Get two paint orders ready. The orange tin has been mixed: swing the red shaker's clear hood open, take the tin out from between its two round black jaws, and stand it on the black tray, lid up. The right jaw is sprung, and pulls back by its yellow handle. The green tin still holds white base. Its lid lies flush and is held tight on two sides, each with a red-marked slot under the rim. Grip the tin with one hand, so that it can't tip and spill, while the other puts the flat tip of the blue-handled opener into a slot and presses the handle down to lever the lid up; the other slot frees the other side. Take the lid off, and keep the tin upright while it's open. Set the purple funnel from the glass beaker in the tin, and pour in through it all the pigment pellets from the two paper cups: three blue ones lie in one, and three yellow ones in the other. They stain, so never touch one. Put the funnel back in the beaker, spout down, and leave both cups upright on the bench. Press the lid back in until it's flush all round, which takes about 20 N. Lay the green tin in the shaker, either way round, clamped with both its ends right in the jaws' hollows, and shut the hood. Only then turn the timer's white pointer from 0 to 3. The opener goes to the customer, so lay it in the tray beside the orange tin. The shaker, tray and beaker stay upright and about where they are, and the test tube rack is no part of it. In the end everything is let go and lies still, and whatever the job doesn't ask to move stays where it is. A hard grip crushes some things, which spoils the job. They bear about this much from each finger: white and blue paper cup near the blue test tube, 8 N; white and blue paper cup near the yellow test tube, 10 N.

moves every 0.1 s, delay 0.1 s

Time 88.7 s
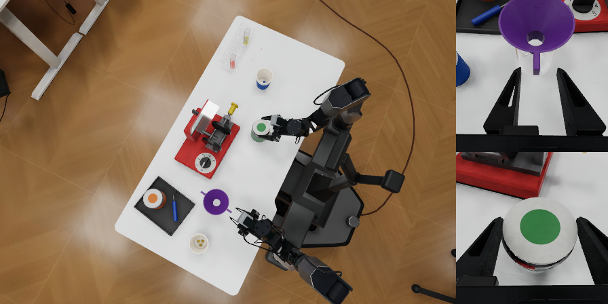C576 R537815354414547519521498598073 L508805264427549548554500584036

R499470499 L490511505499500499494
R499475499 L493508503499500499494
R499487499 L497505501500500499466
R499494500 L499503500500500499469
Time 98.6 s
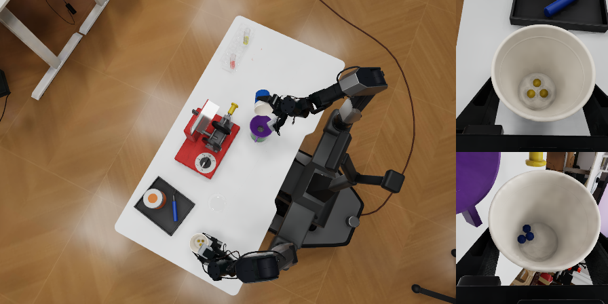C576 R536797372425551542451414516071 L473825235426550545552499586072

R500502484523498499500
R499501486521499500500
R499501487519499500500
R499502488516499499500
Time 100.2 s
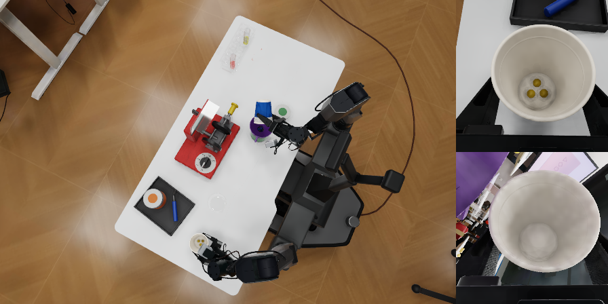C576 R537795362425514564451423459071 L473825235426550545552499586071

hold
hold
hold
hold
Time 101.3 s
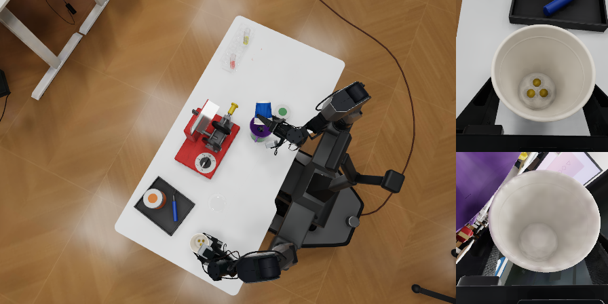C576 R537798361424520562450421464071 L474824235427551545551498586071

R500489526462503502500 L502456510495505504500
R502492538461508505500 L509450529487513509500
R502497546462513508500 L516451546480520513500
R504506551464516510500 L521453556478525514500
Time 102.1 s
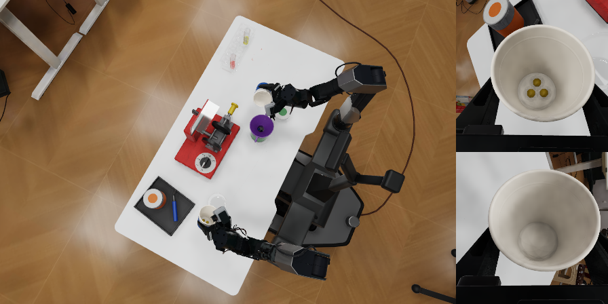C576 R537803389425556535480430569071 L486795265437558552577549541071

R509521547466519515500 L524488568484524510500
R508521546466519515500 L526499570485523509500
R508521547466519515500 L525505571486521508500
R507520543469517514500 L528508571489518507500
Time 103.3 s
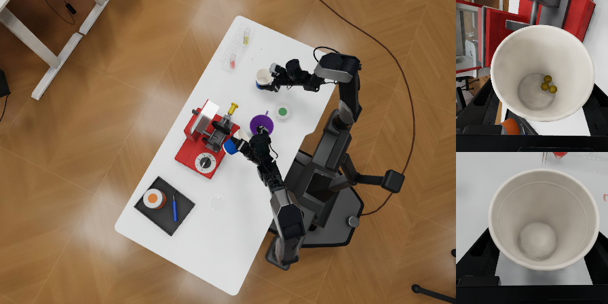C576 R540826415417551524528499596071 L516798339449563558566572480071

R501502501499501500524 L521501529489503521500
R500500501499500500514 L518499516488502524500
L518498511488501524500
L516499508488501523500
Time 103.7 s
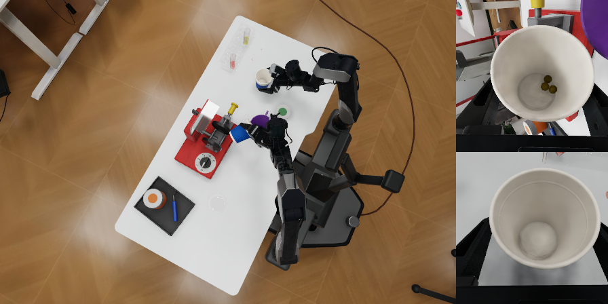C576 R540826415417551524528499596094 L521797346433554550543584467071

L515498509489501522500
L513499508490501519500
L513499508491501517500
L511499507493501516500
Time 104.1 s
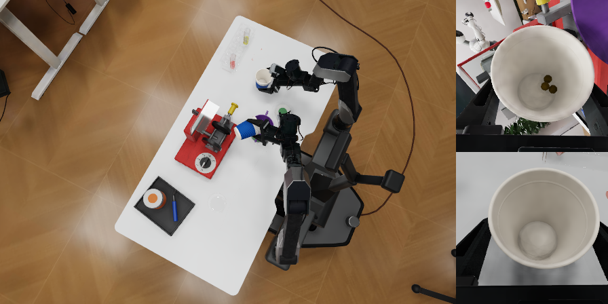C576 R541826415418551524528500596094 L525796349417537542514586451071

L511499506494501514500
L510500504493500513500
L510501504493500513500
L509501504494500512500
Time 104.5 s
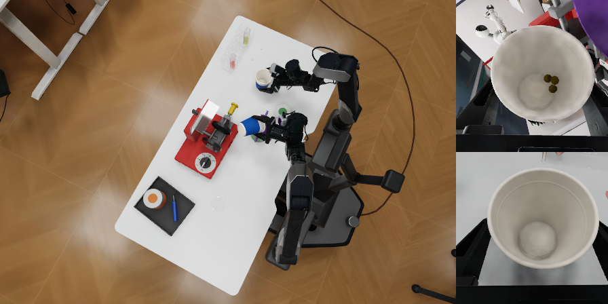C576 R541826415418551524528500596094 L528794350412525540498583444071

L509501504494500512500
L507501503496501508500
L505503502499501504500
L503501500
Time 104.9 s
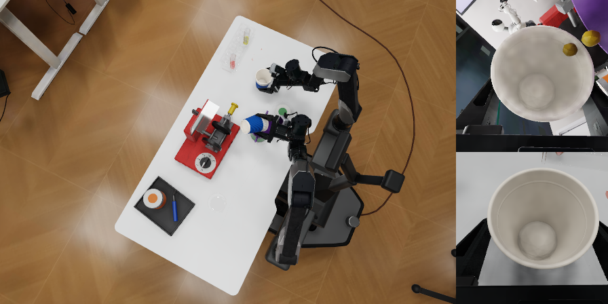C576 R541826415418551524528500596094 L530794352409516539487577438071

L502501500
L502501500
L502501500
L502501500
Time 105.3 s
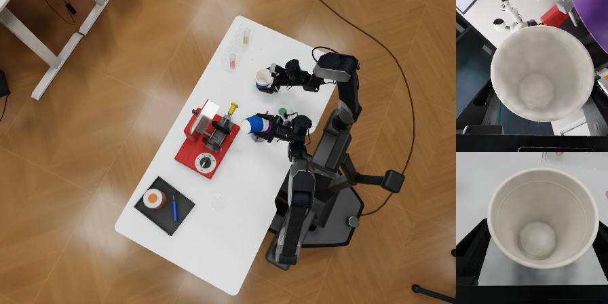C576 R541826415418551524528500596094 L530794352409515539486577438071

hold
hold
hold
hold
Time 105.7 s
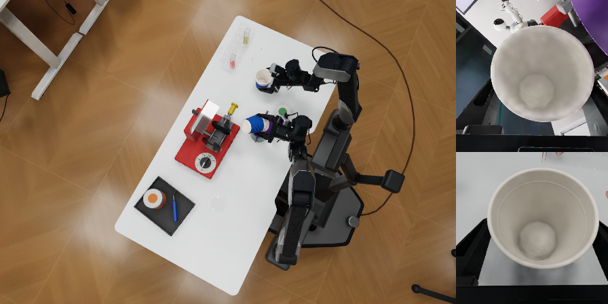C576 R541826415418551524528500596094 L531794352409515539486577438071

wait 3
R503492500 L496500498503500493500
R506484499 L492500496507500485500
R509467498 L485494491512499475500
R512457497 L477488485518498469500
R514458486502489504500 L470487468516495476500
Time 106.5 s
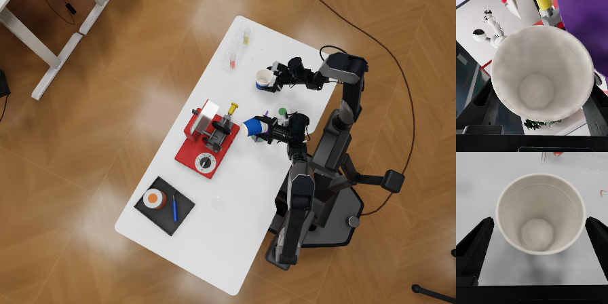C576 R544818414419553523528501596094 L528797349418537544513587452071

R516466476502478505500 L466490453513493484500
R523486467500468505500 L466496442510492489500
R527499461498462505500 L465497436509490492500
R530515457497462504500 L466497434509490492500
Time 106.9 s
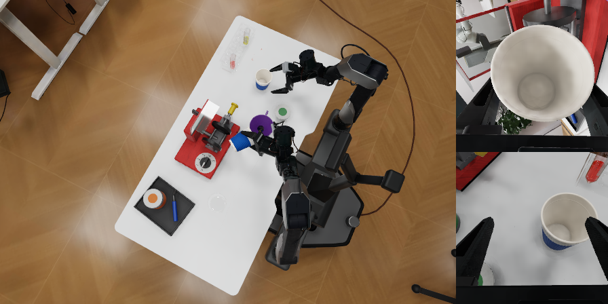C576 R552809399412545483481500598094 L516794330421544542533589468071

R530523455497463504500 L467498434510490492500
R528533453497466503500 L467496433512489492500
R526537453497469502500 L468495433513489492500
R517533469497482500500 L468494432515489491500
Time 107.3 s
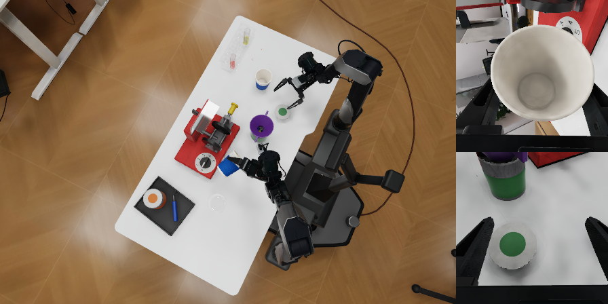C576 R563819381428539443436495577094 L505794306422548539547587487071

R507528486497493497500 L469493432516489490500
R502523495 L470494431517488490500
R501523497 L471495431519487489500
R501515497 L471502432521485488500
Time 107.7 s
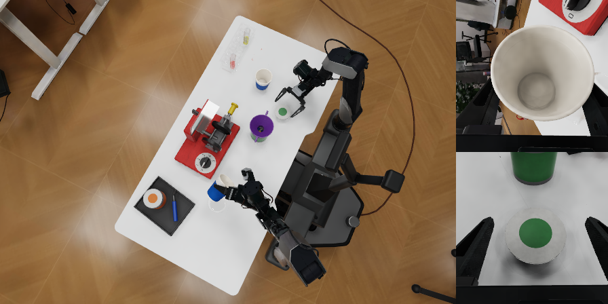C576 R565829378432539438432499573094 L494793282425551542561578513071

R501507497 L471507433523483487500
R500501498 L472517435526481486500
L472524436528479484500
L473532437529478482500
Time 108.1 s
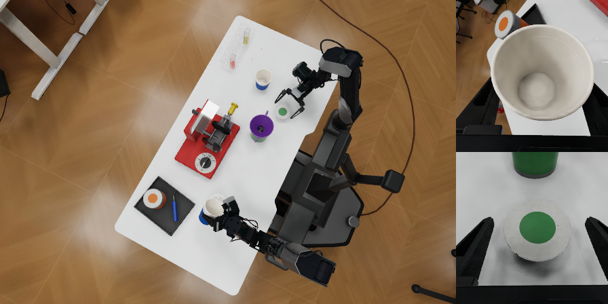C576 R565830378432539438432500573094 L484797260426550545567552553071

L473538437530477481500
L475540441530478482500
L477540445528480482500
L486536464516488489500
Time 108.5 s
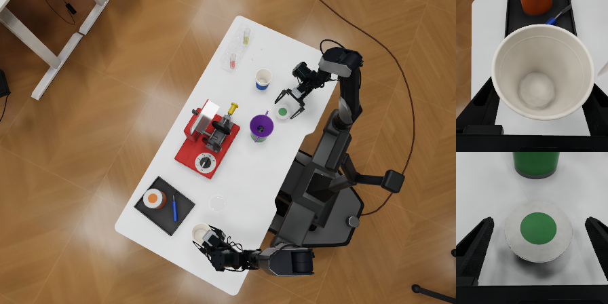C576 R565830378433539437432500573094 L475809241426549546558511581071

L494532482506494496500
L501528496
L502527498
L502520498
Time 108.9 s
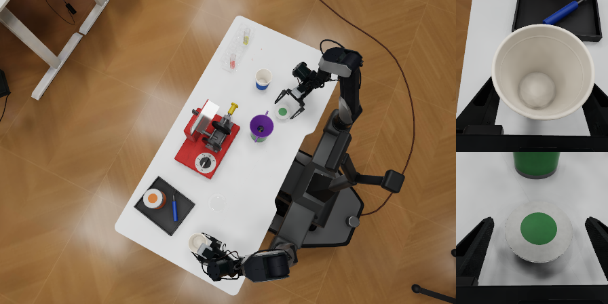C576 R565830378433539437432500573094 L473821235425549545552501585071

L501514498
L500507499500500499523
L500503499500500499523
L500500499500500500514
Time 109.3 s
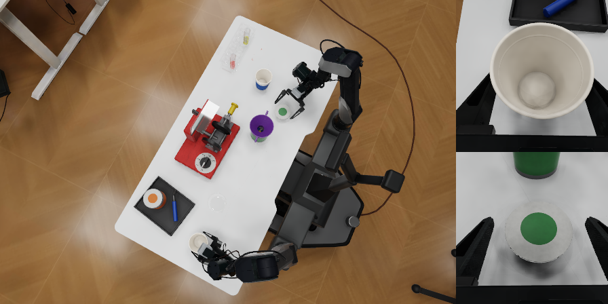C576 R565830378433539437432500573094 L473826235426550545552500585092

hold
hold
hold
R499505499 L502491497
R498511498 L505482496
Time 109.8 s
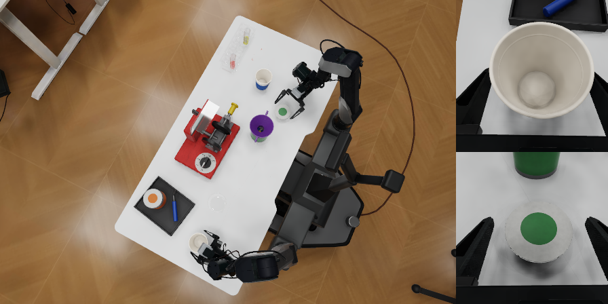C576 R565830378432539437431498573094 L474826235427551545552499585094

R499511497 L507466493
R501508498 L509456491
R501504500499501500471 L515459509500506502496
R500502500499501500471 L521466528501512502500
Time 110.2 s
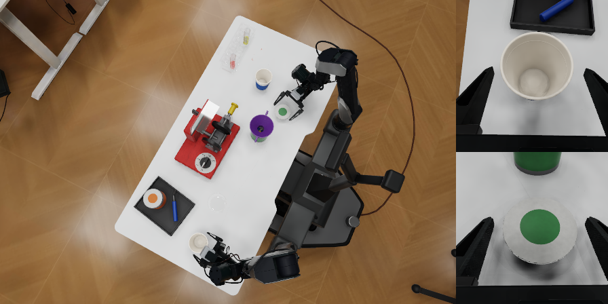C576 R565833377432538437431498573083 L478813234428551547554499584093

R500501500499500499483 L528477548501520501490
R500501501499500499492 L532483560501525501492
R500501500499500499492 L534487565501527500488
R500501501500501499492 L535489566501528500491
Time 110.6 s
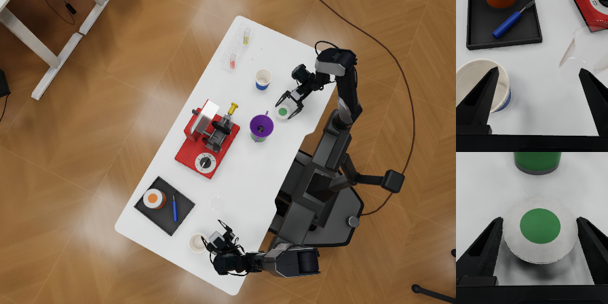C576 R565833377432538437431499573074 L488807251442551564573497568082

R500500501 L535491567501529501487
R500500501 L536493567501530501491
L536495567500531501488
R500500500 L536497566500530500492
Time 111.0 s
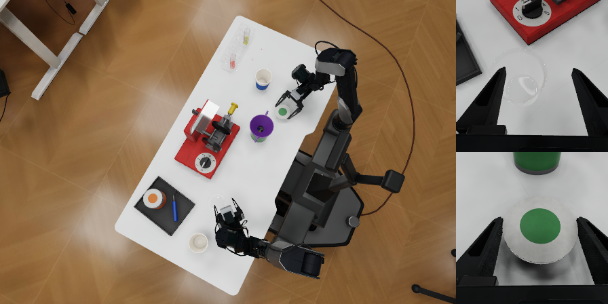C576 R565833377432538437432499573074 L503804279474550583595498530064

L536498566500529500489
L537498566500528500492
L536498566501527500489
L536498566501527500492
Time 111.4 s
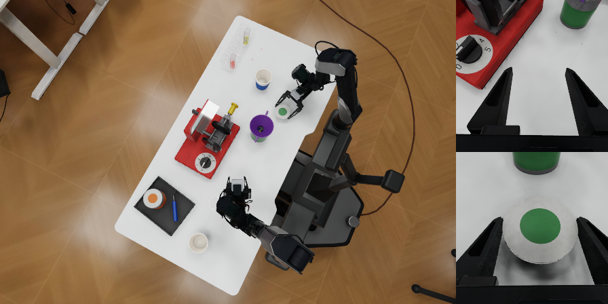C576 R565833377432538437432499573074 L516803304506549587600499493051

L535500563500524500490
L534501561500522500493
L527507549500515500500
L520512540500507500500
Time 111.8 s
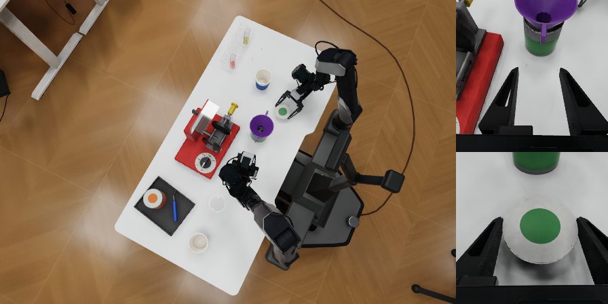C576 R565833377432538437432499573074 L528803326530549582594500466041

L511510521
L505504508
L501499502
L500498501
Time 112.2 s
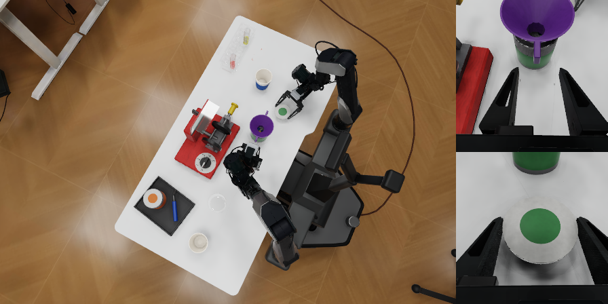C576 R565833377432538437432499573074 L531807331532550581593499464041

L499498501
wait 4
R500494500 L503504507
R500487500 L506508515
R500473500 L509512518
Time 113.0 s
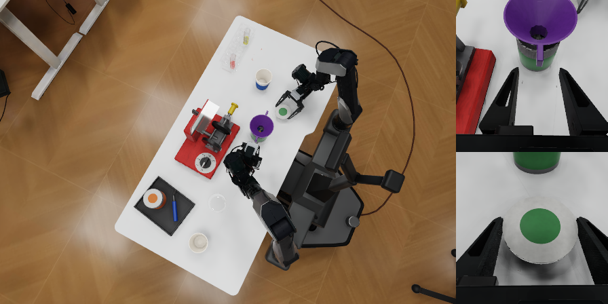C576 R565832377433540438432501574074 L531807334531549582594500465041

R498463501 L509513517
R497462502501499503490 L507510513499501500489
R497466502501499503490 L506507510500501500489
R498476501500500503490 L504504505500501500464
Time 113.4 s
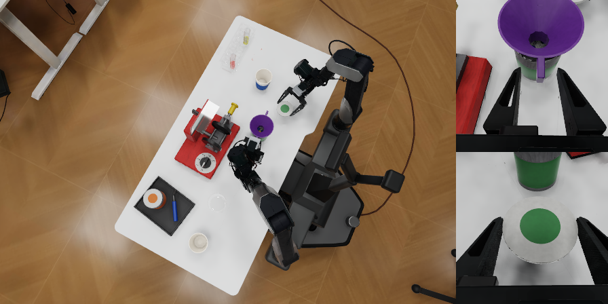C576 R565822377433540437432502574074 L533810339531550581593499465033

R498483501501500503490 L502503502500501500469
R499492500 L501502500499500500484
R499495501 L501502500499500500493
R499497500 L501501500500500500493
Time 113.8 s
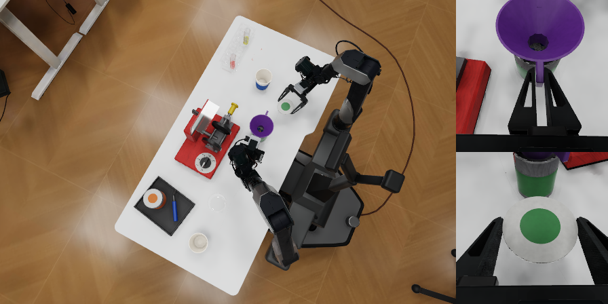C576 R565817377432539438432500574073 L534811340531549581593499464008

R499497500 L501501500500500500493
R499497501
R499497500
R499498501
hold
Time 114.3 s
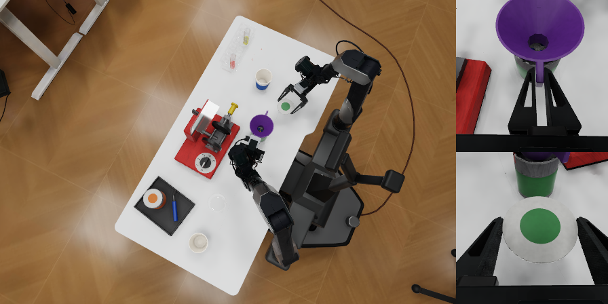C576 R565817377432539438432500574073 L534811340531549581593500464008

hold
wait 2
L500497500
L500493501
L500488501
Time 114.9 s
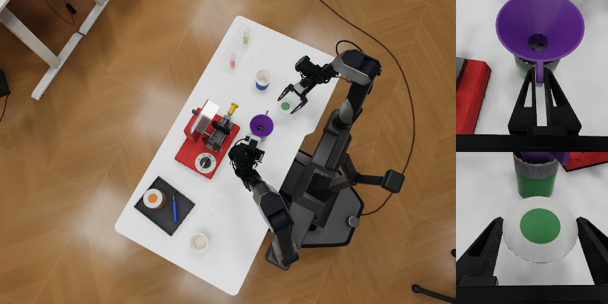C576 R565816377432539438432499573073 L534811340531550581593500464008

L501485501
R493493495 L500471501
R486486490 L500460500
R474475478502501503490 L497454494503497501493
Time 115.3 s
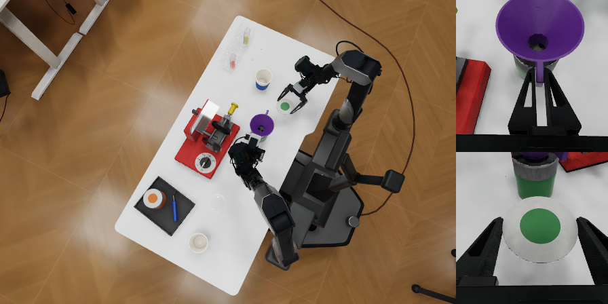C576 R563814376432539437433502574073 L534804339531552580594498465008

R466469469502502503490 L494455487503493501493
R465471457503500505490 L485471465502482501493
R466478452503501504490 L477484446502473501493
R463487454501501503490 L474494433501468501493
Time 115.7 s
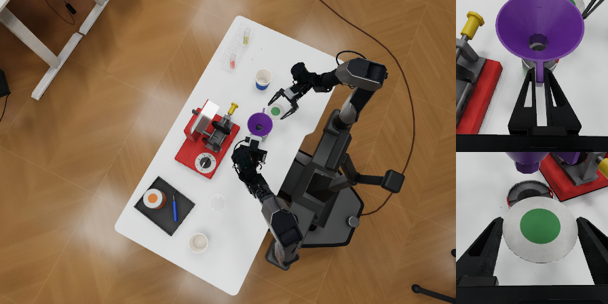C576 R550805365428539442437499578073 L531794332517550585598498481008

R460494458500500502490 L475495433501468501493
R471509473 L476495434501469501493
R485518483 L476495434501468501493
R495514494 L476494434502468502493
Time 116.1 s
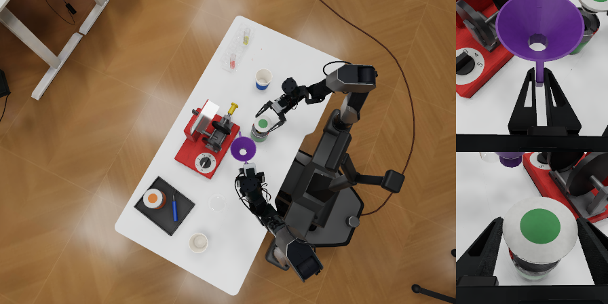C576 R537805352426537443438496578073 L519794303473552581595498532008

R499507497 L476494434502469502493
L476495435501468501493
L476495434501468501493
L480499441501472502493
